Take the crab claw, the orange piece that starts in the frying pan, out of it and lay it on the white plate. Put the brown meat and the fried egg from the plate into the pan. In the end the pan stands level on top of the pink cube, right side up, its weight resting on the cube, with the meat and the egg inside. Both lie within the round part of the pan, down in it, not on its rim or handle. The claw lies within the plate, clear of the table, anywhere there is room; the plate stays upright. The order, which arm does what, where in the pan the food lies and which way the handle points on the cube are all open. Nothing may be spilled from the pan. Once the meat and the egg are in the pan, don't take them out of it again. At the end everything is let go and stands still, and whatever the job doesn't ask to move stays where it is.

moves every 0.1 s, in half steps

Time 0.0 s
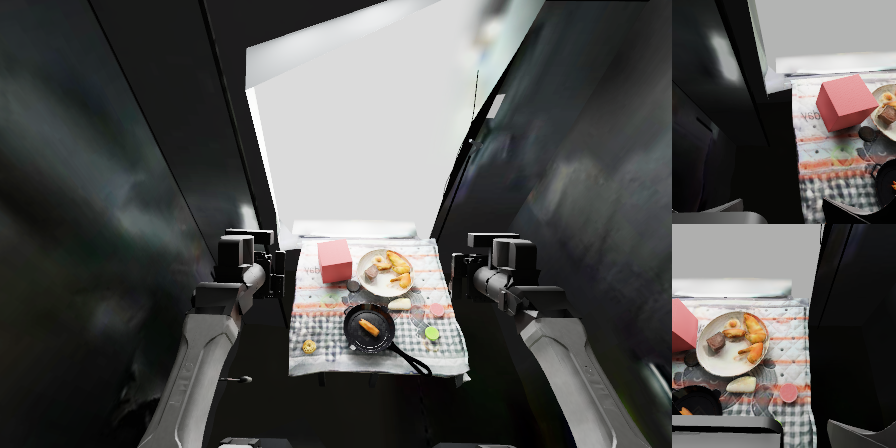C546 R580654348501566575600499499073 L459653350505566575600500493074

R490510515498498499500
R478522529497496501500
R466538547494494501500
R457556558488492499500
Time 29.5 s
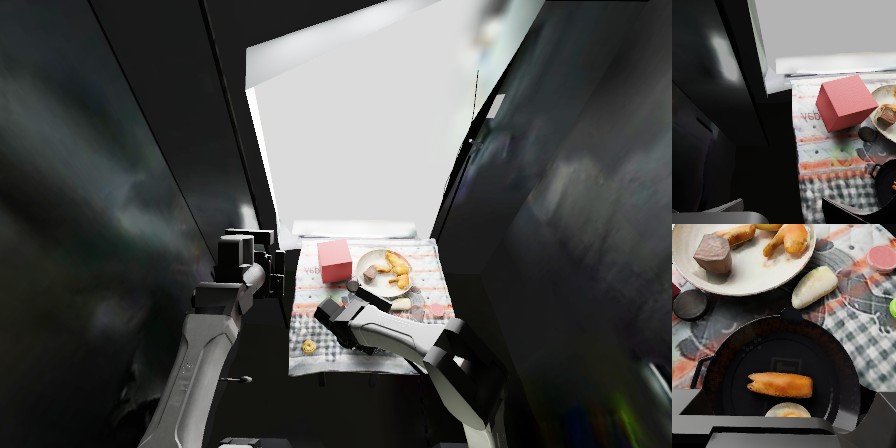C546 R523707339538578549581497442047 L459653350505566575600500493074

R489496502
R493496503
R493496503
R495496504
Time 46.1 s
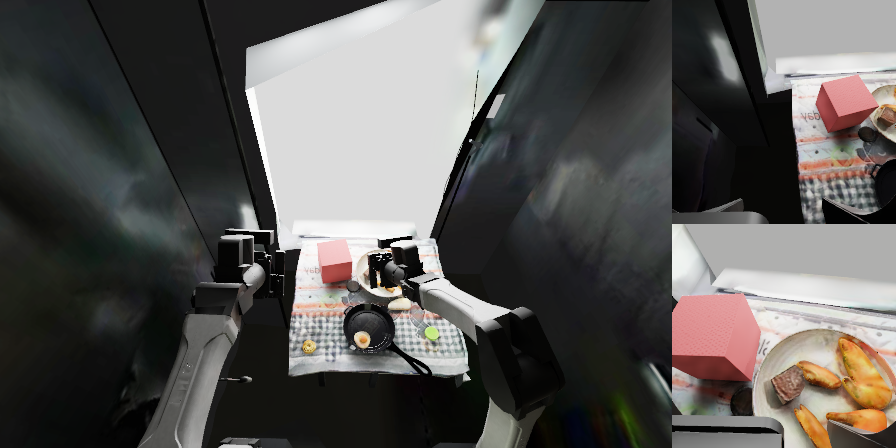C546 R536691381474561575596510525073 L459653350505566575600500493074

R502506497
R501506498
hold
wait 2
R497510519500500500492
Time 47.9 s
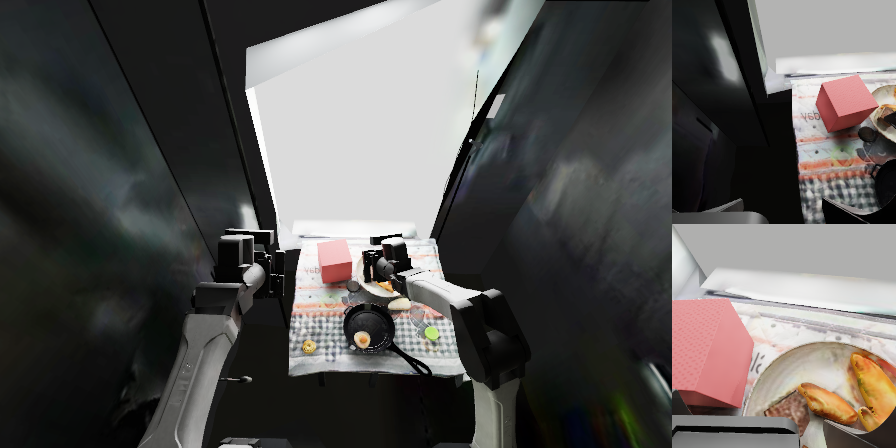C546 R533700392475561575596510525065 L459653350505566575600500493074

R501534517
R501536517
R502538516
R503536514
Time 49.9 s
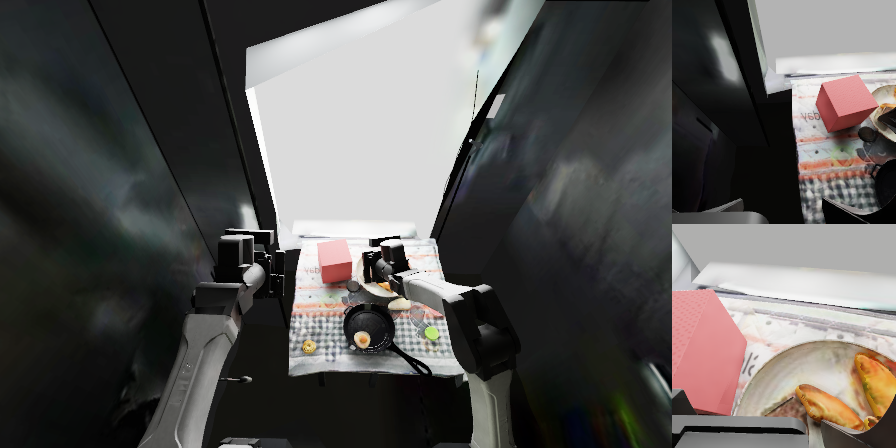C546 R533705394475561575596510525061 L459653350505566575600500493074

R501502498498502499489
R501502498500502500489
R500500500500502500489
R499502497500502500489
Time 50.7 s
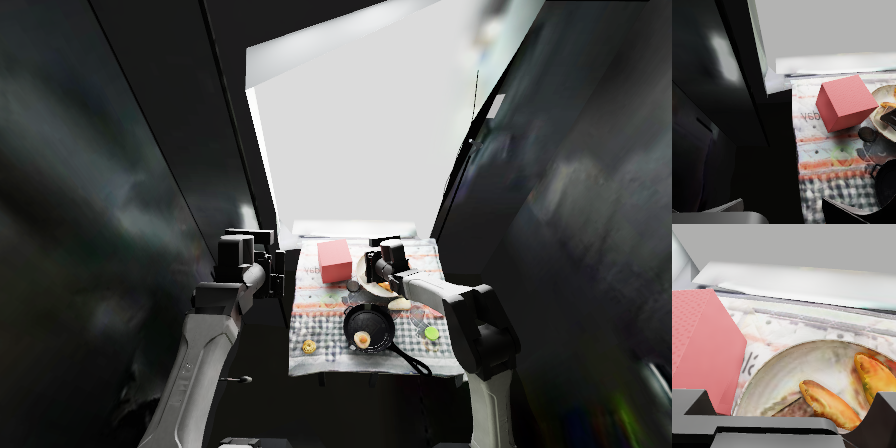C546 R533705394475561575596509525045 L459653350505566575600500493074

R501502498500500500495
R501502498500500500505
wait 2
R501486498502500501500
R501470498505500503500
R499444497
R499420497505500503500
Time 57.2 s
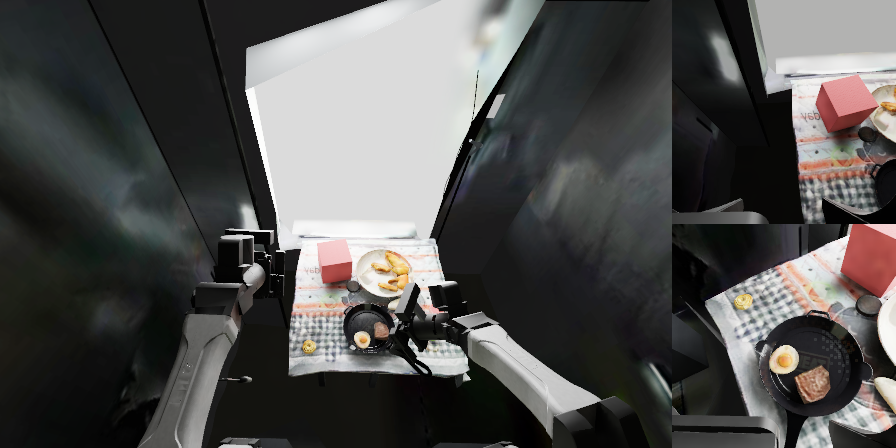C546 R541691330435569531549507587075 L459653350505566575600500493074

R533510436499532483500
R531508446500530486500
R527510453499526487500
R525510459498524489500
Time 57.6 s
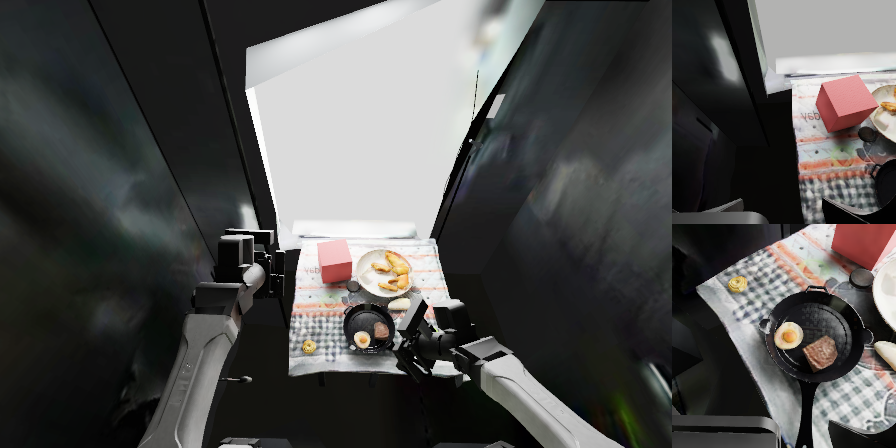C546 R545692321444573538559502581075 L459653350505566575600500493074

R516508472498518492500
R513506477500514493500
R513508477499512494500
R512508474499512494500
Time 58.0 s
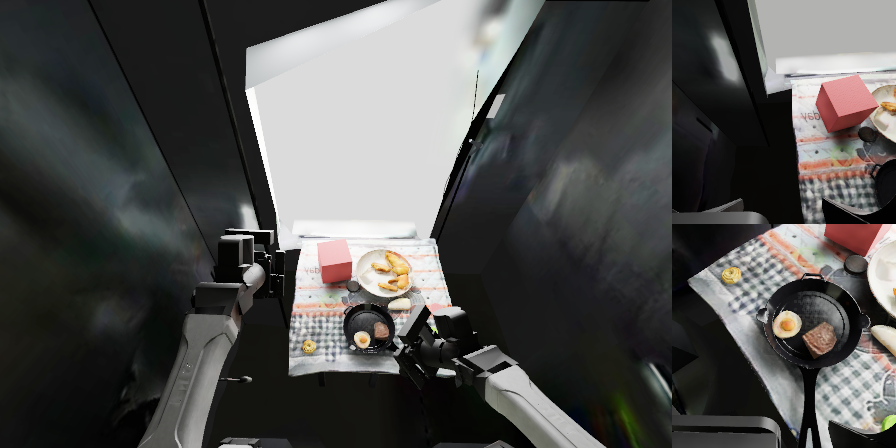C546 R547693318449575541563501578075 L459653350505566575600500493074

R511506476499512494500
R509506475501512496500
R511506476501512496500
R510506478499510497500
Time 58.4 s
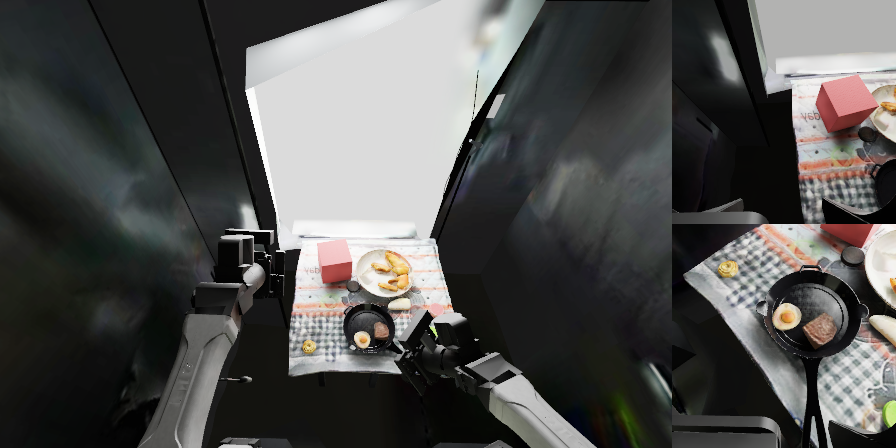C546 R548693316452577543566499575075 L459653350505566575600500493074

R507506486499508497500
R505506489500506500500
R502506489
R502504489
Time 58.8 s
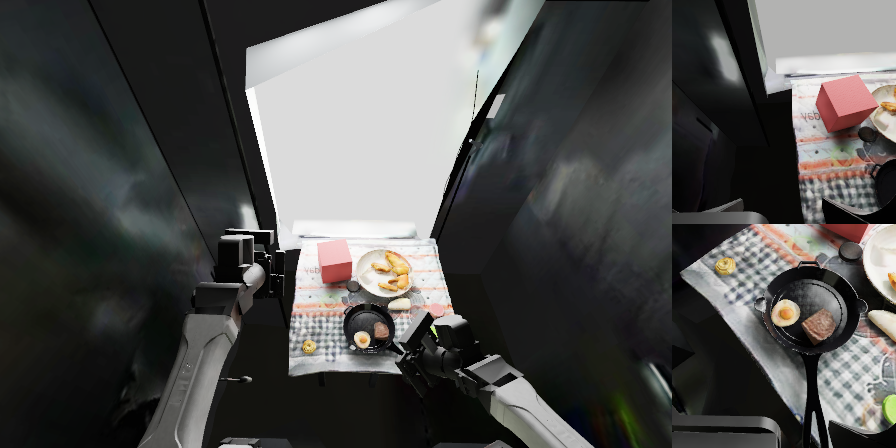C546 R549694315453577543567499574075 L459653350505566575600500493074

R501502491
R500502493
R501502496
hold
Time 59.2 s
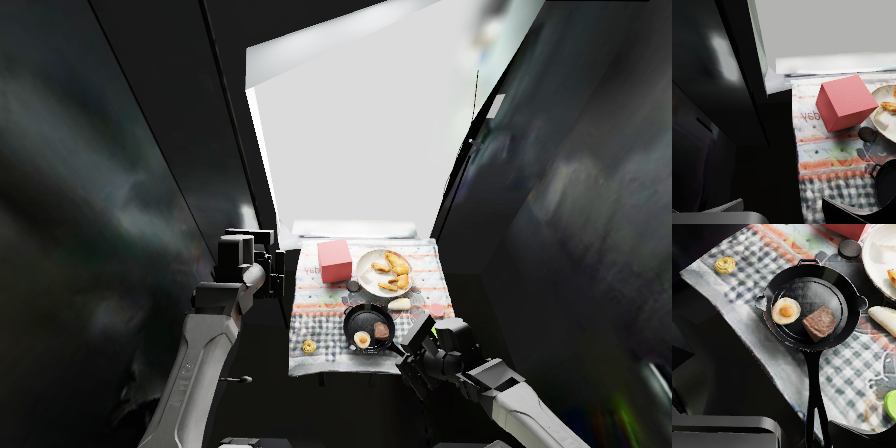C546 R549694314454577544568499573075 L459653350505566575600500493074

hold
hold
R492506519500500500472
R486512536500500500472
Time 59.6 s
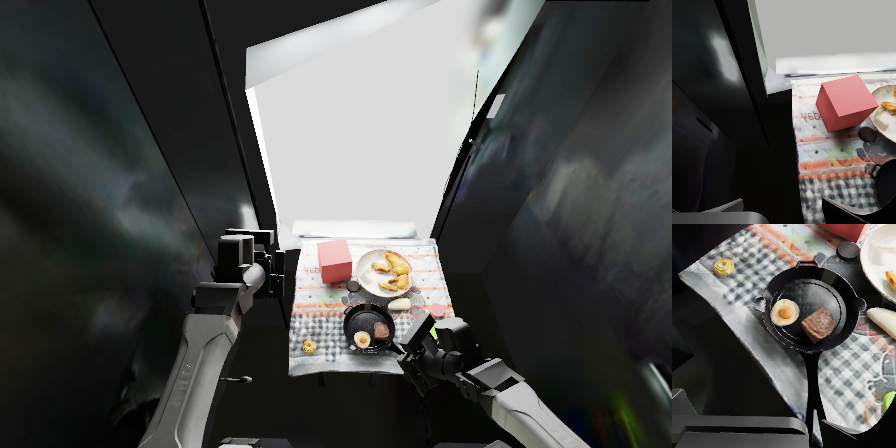C546 R549694314453576545568499573060 L459653350505566575600500493074

R481520554498500499486
R476518566498500499507
R472510575
R471500579
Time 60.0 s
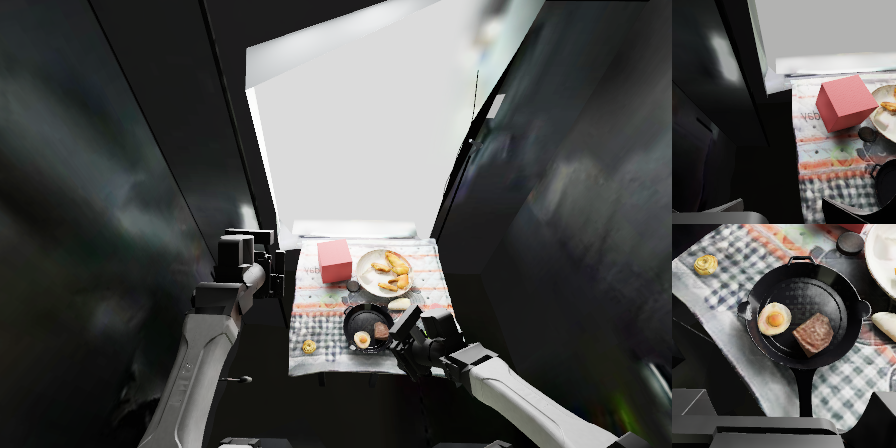C546 R545701323455579542568500573046 L459653350505566575600500493074

R476494561
R483500547
R486506539
R488502533
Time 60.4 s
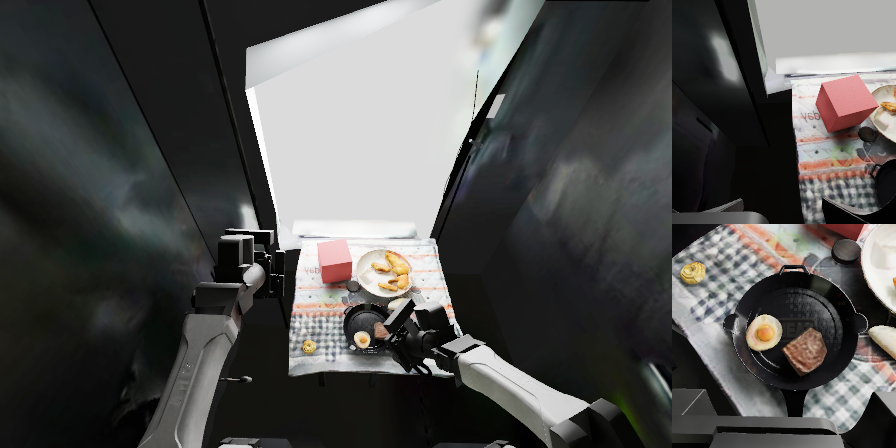C546 R544703328454578543568500573046 L459653350505566575600500493074

R491506528
R492506523
R494512520
R496512514
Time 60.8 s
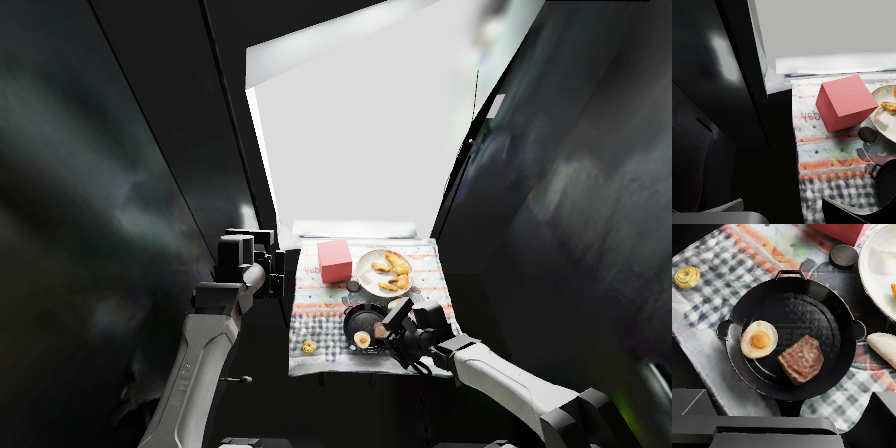C546 R543704330454577544568499573046 L459653350505566575600500493074

R498516511
R498520506
R499524504
R501526503
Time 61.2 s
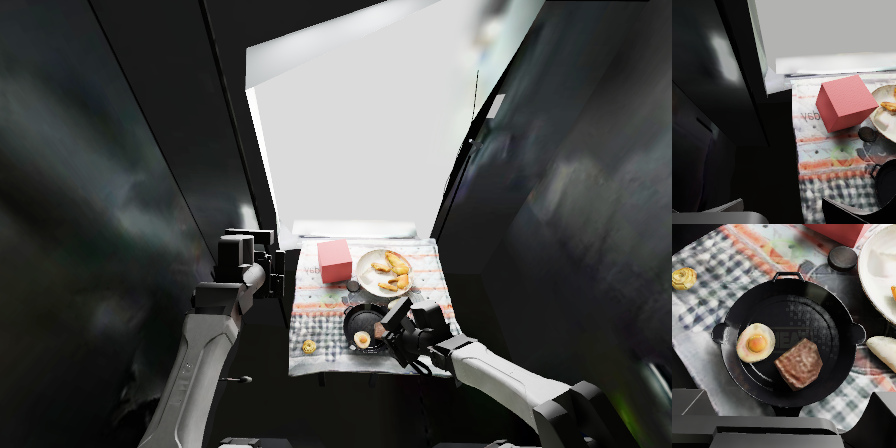C546 R542706332454576545568498573046 L459653350505566575600500493074

R502522501
R502516501
R502510501
R501510503
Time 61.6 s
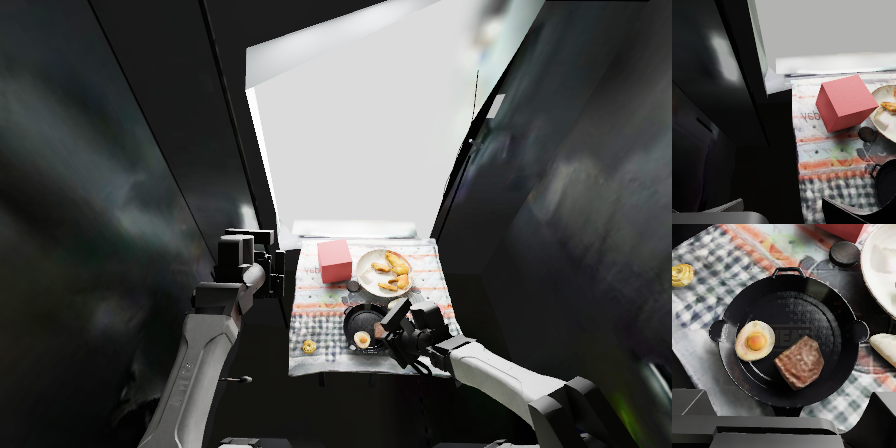C546 R542707331454577545568499573046 L459653350505566575600500493074

R501510503
R502508501
hold
hold
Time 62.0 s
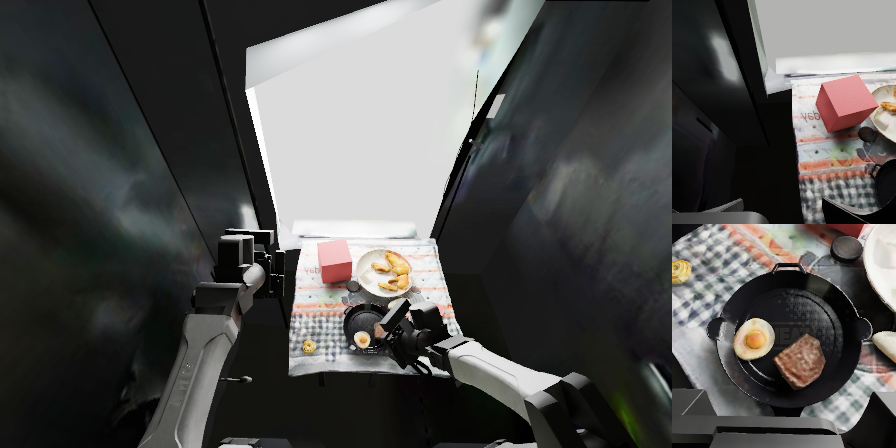C546 R542708331454577544568499573046 L459653350505566575600500493074

hold
R499500502500500500460
R499498502500500500460
R499498502500500500470
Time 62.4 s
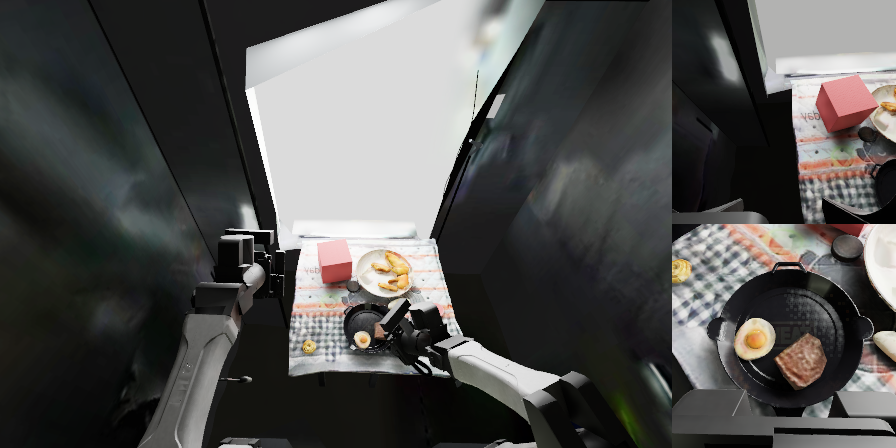C546 R542709331454577544568499573018 L459653350505566575600500493074

R501498503500500500482
R499498502500500500483
R499498502500500500483
hold
hold
hold
hold
R499496502
R499496502
R501496503
R501496503
R498496503
R498496503
R499496504
R499496504
R498496503
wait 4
R499488502
R500476500
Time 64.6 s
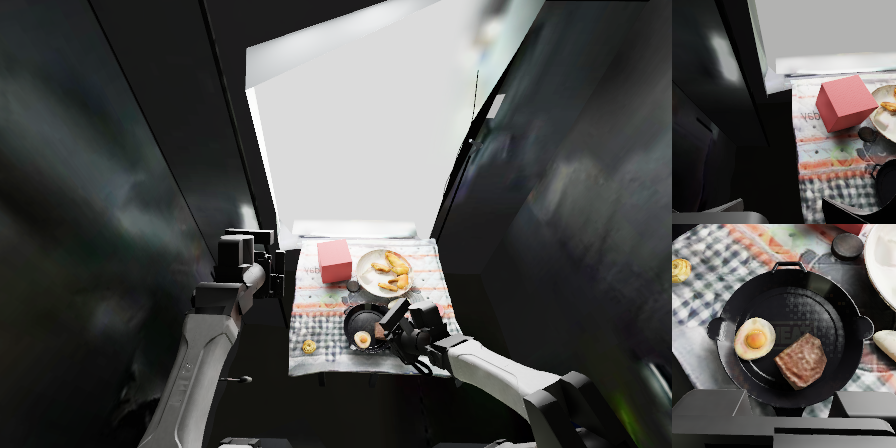C546 R542708331455578543568500573018 L459653350505566575600500493074

R501456503
R499440504
R495414511509500504490
R491394518511500505490
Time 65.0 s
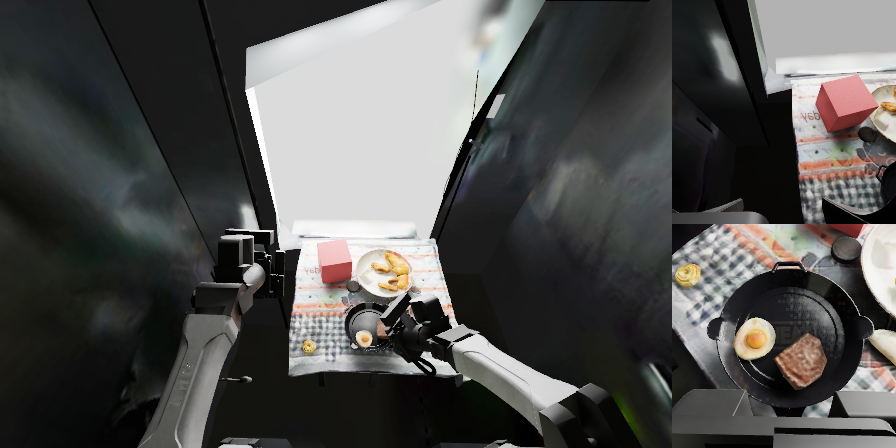C546 R543703330456581540568502573018 L459653350505566575600500493074

R488382526511500505490
R486378532514500504490
R485386533511500505490
R486394529511498505490
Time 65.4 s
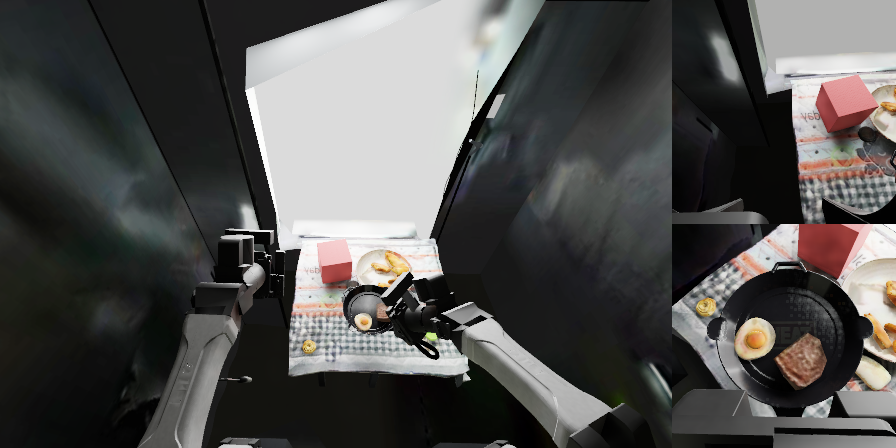C546 R541683334455579542568500573018 L459653350505566575600500493074

R487416523509498504490
R490438515508498503490
R494470506
R496490499
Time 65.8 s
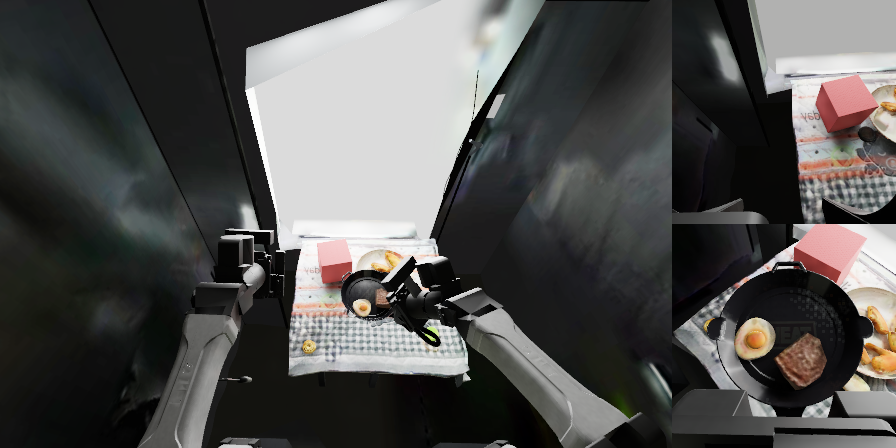C546 R540673337454577545568499573018 L459653350505566575600500493074

R497498498
R497500498
R497498498
R497498498
R497498498
R496498499
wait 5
R491500518
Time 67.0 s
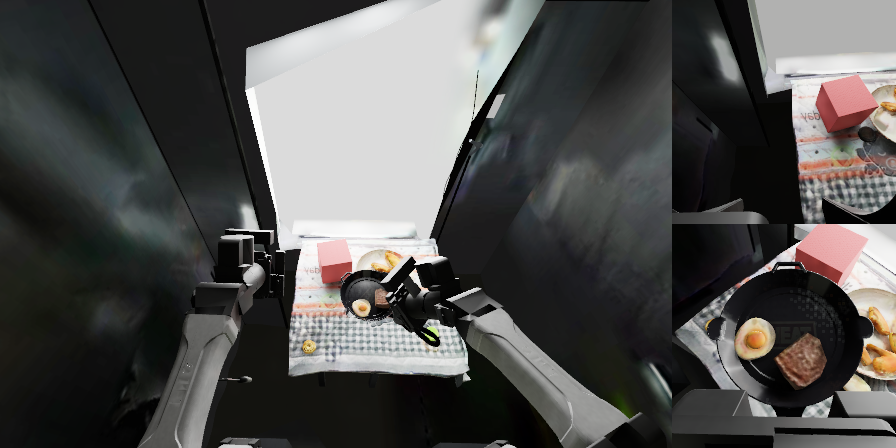C546 R540673337454577544568498573018 L459653350505566575600500493074

R484500535
R472502556
R468504570
R468504570
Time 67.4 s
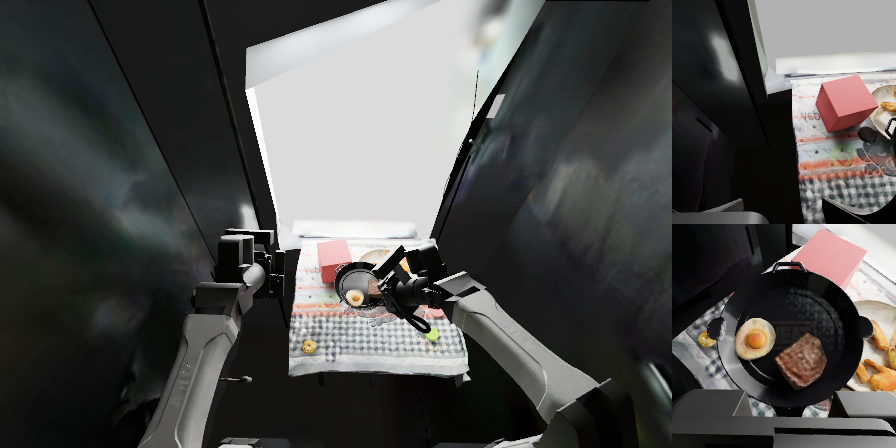C546 R535673346454577543567499574018 L459653350505566575600500493074

R466502573
R465500575
R464500577
R465504578
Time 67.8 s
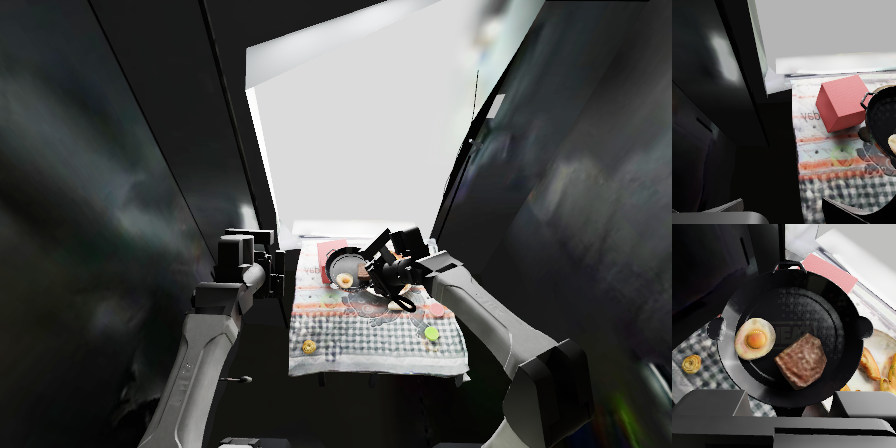C546 R529672359453576544567498574018 L459653350505566575600500493074

R467506574
R467508572
R466510573499504502490
R465510575
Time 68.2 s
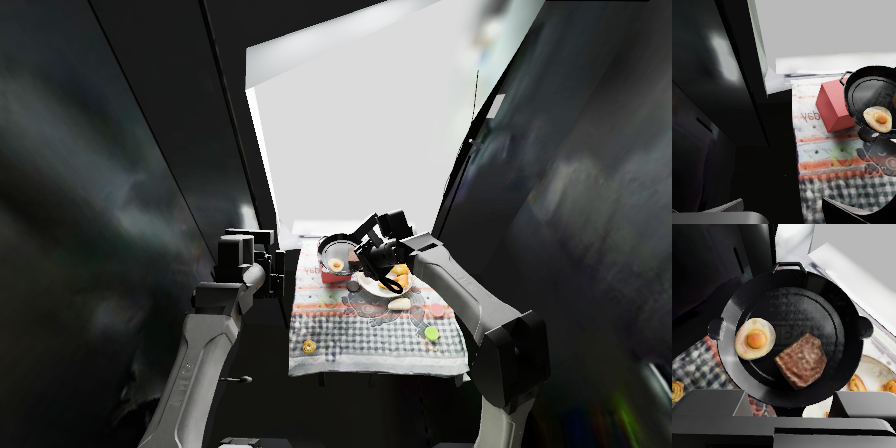C546 R523672373453576545567497574018 L459653350505566575600500493074

R467510572
R469518568
R471522562
R480524542
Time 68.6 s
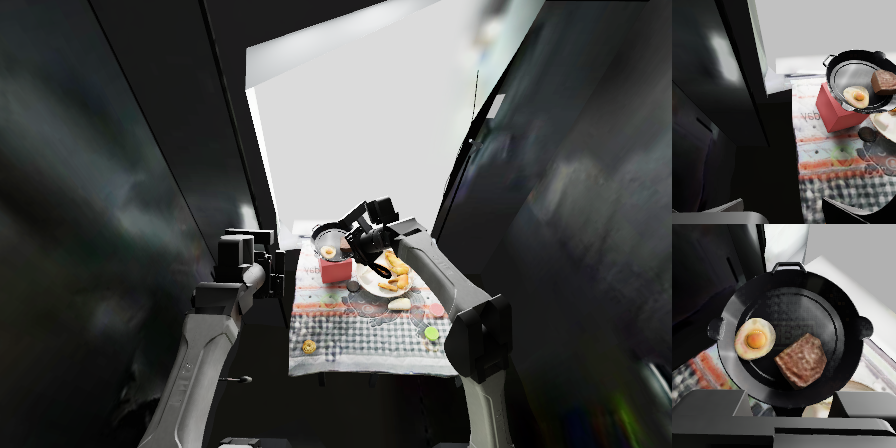C546 R518673384453576545567497574018 L459653350505566575600500493074

R488532526
R492538516
R494532513
R496536509
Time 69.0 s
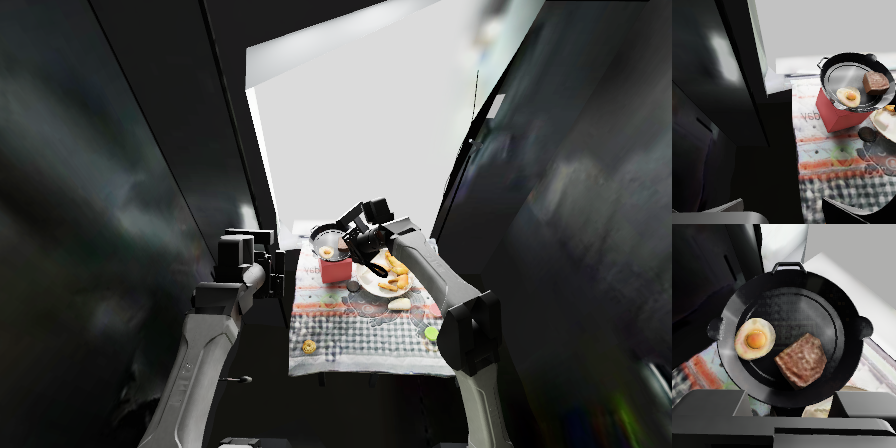C546 R517677386453576545567498574018 L459653350505566575600500493074

R496536509
R498538506
R502544497493502500490
R504552491489502498490
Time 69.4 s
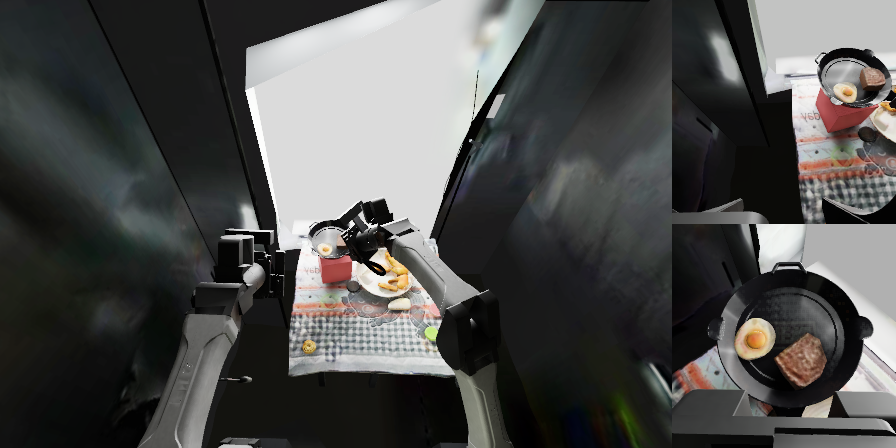C546 R516677389452574547567496574018 L459653350505566575600500493074

R505554489489502498490
R504554491491502499490
R505556489491502499490
R505548489491502499490
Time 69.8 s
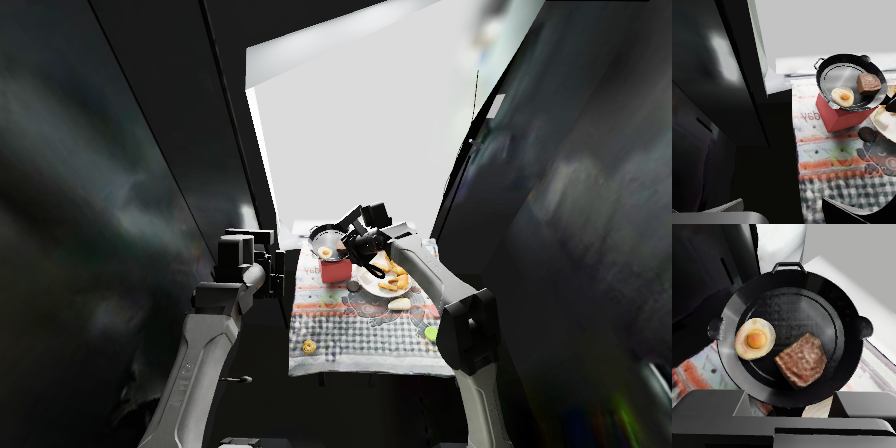C546 R516681389452575547567497574018 L459653350505566575600500493074

R505536489491502499490
R504528491493502500490
R504528491493502500490
R504528491493502500490
R504528491493502500490
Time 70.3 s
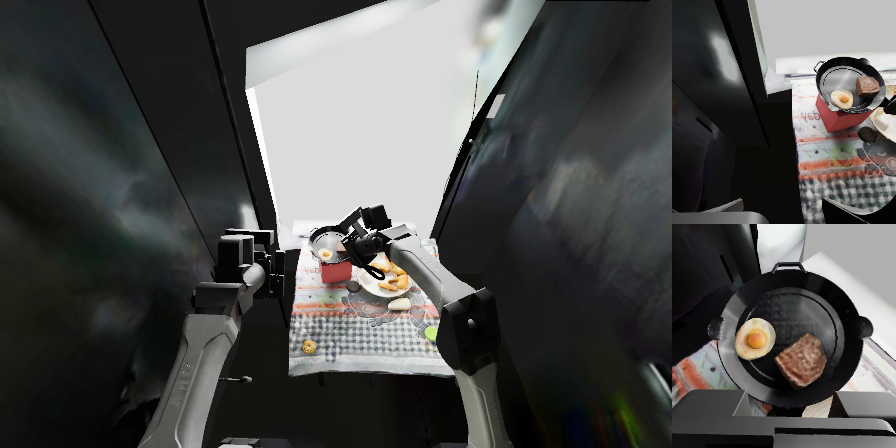C546 R516683388453575546567497574018 L459653350505566575600500493074

R504522491493502500490
R503514495
R501508498
R501506498
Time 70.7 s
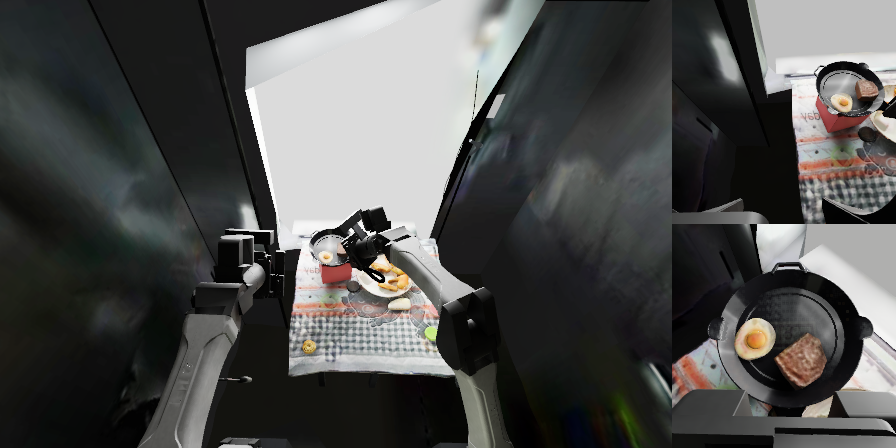C546 R516684387453576545568499574018 L459653350505566575600500493074

R501506498
R503504499
R503504499
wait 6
R500502500500500500530
R500504500500500500530
R500502500500500500527
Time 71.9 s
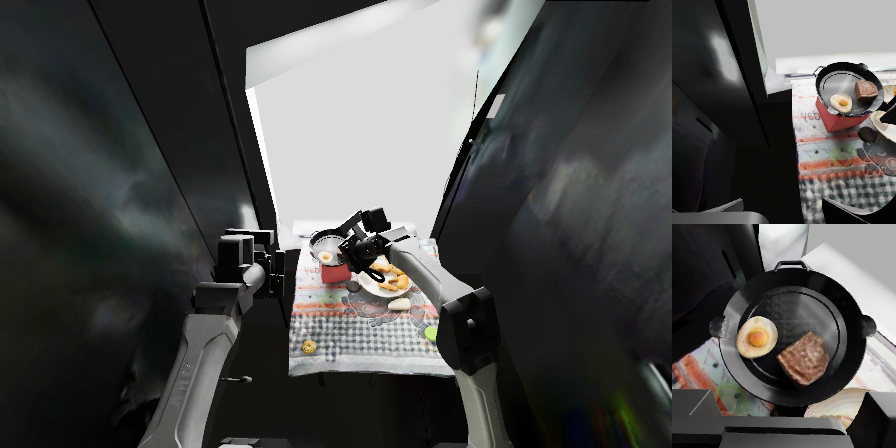C546 R516685387452576544567500574046 L459653350505566575600500493074

R502500501501500498506
hold
R501498503
R502498504
R502498504
R502498504
R503474502504502501500
R504452501511502502500
R506424499514502504500
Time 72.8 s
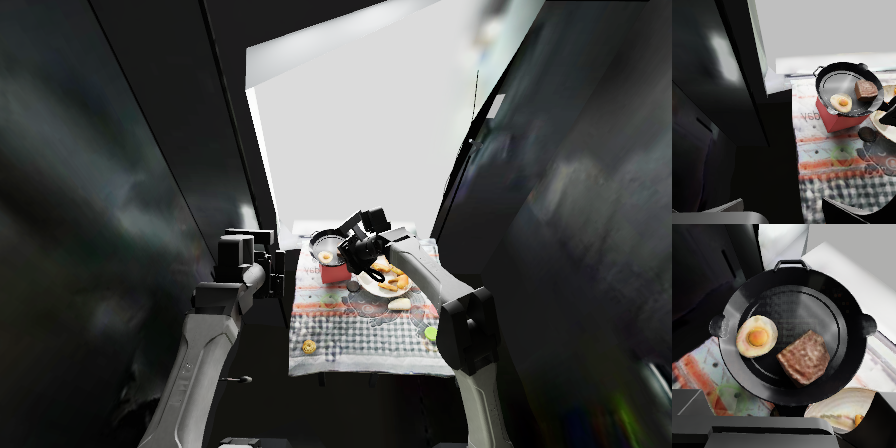C546 R516685387452576544567500574048 L459653350505566575600500493074

R508396496519502508500
R521366483521500509500
R533346469521500509500
R542356463517500507527
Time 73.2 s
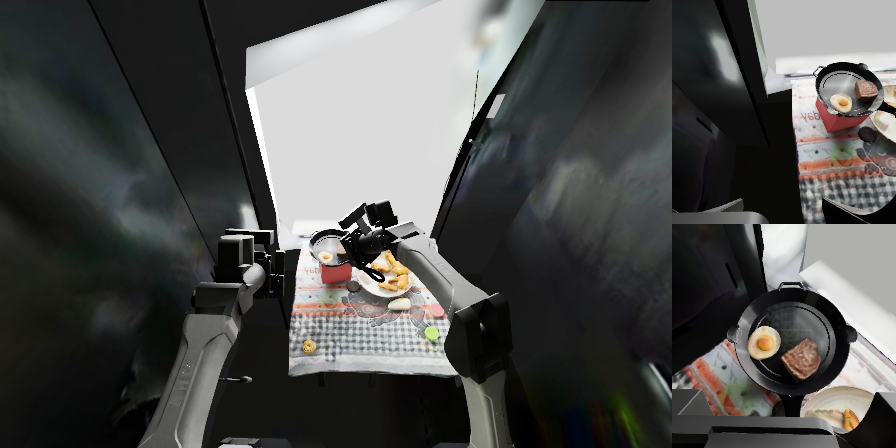C546 R517675385451573547568498574048 L459653350505566575600500493074

R543380464513500506527
R532424473508498503515
R517456482506498502500
R508468488504496501500
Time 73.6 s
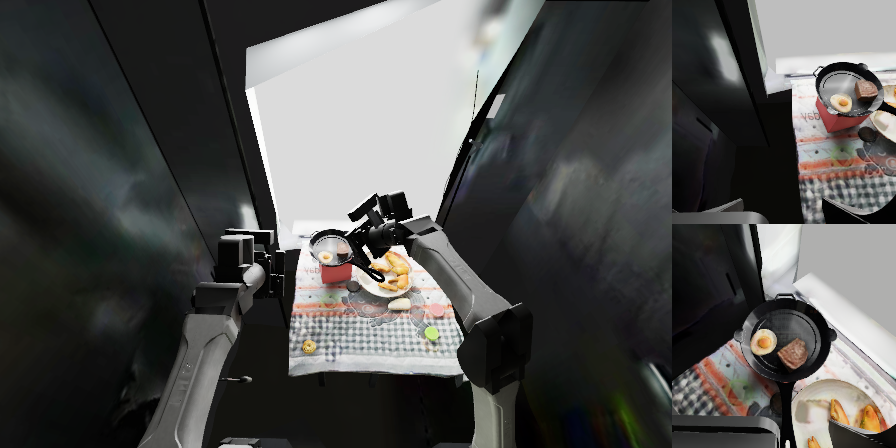C546 R522663382451571551569496572075 L459653350505566575600500493074

R505470489
R505468489505496503500
R503466492507498504500
R503468492505498503500
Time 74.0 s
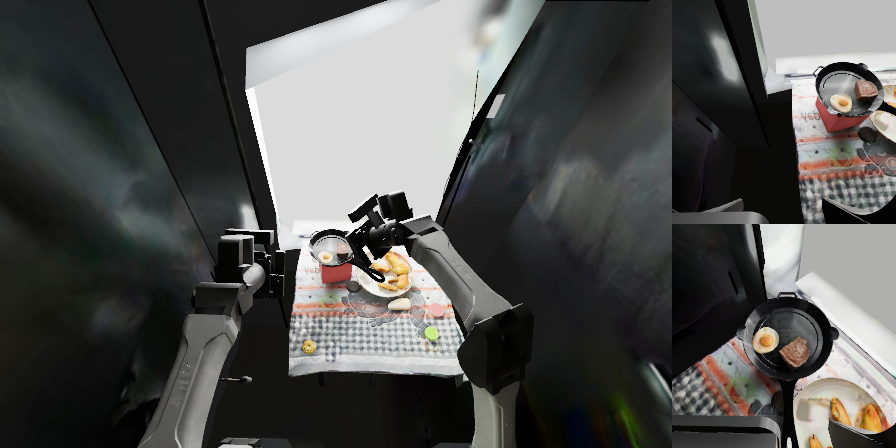C546 R522663381451571550568496573075 L459653350505566575600500493074

R504472493
R502482497
R503492499
hold
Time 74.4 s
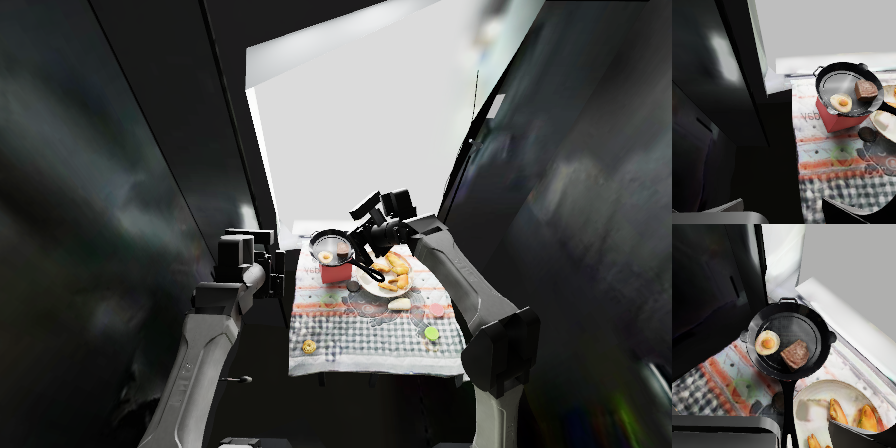C546 R522660381450570551568495573075 L459653350505566575600500493074

hold
hold
hold
hold
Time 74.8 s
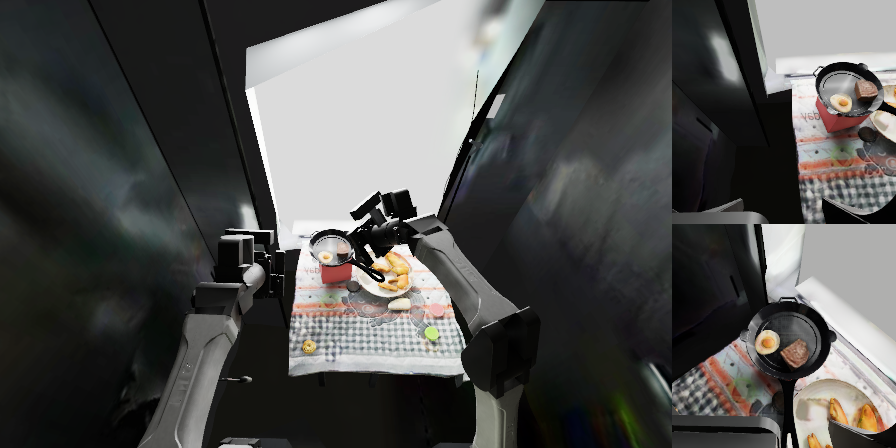C546 R523660380450570551568495573075 L459653350505566575600500493074

hold
hold
hold
hold
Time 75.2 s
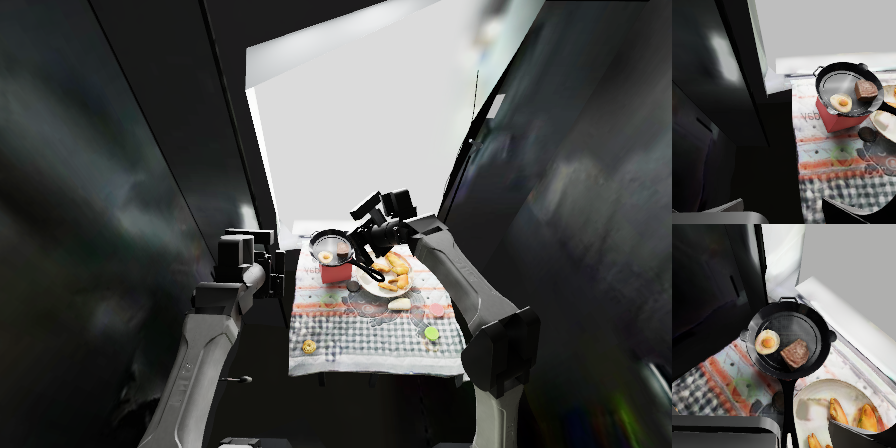C546 R523660380450570551568495573075 L459653350505566575600500493074

hold
hold
hold
hold
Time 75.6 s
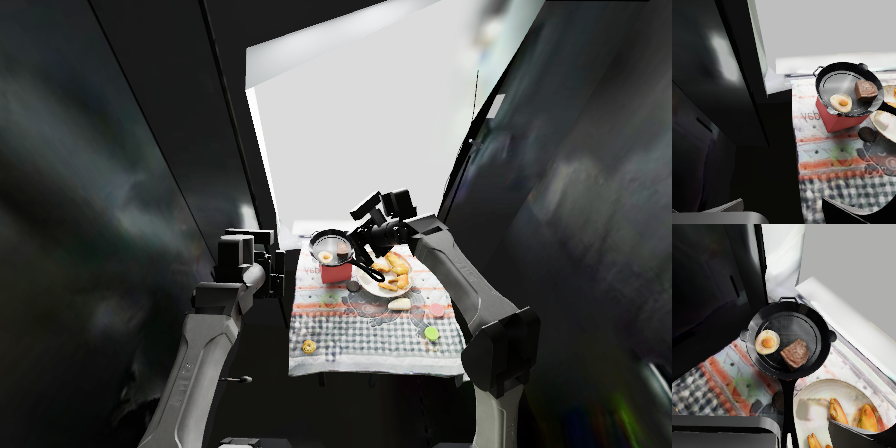C546 R523660380450570551568495573075 L459653350505566575600500493074

done
